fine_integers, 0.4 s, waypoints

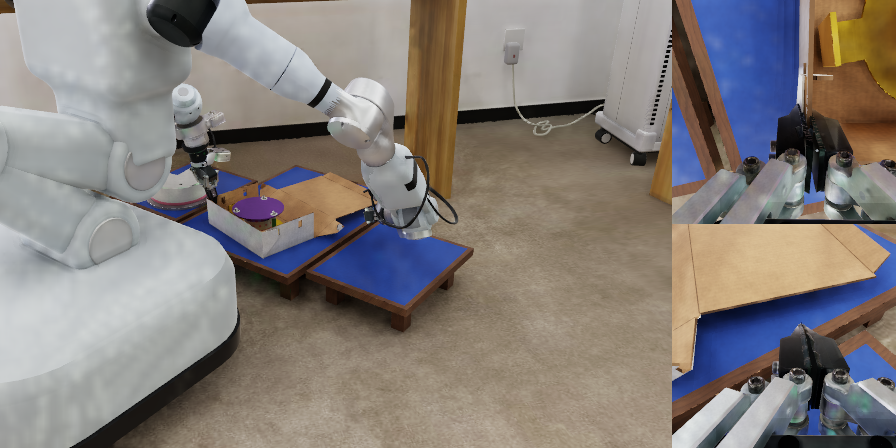R 549 -228 149, 50 75 -43, 83 -56 0, 0. L 355 135 155, 21 -6 -98, -24 -97 1, 5. Camera -823 -1100 959, 73 51 -46, 58 -82 0
54876,-22821,14866,-20377,-10779,-12776,0,35523,13471,15528,30659,-3758,3375,507

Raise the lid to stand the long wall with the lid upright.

56103,-20943,13528,-20384,-10776,-12772,0,35137,13763,15311,30735,-3802,3196,0
